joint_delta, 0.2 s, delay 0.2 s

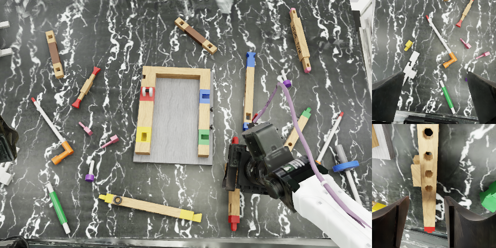R joints 30 80 37 -27 -5 33, 200 -154 33, 26 25 -93, -2 -97 -26, 50. L joints 9 46 56 -51 2 -4, 226 330 237, 75 9 -65, 17 -98 6, 90. Camera 61 -27 803, 34 0 -94, 4 -100 2

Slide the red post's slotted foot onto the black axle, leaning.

R505524491531509505501
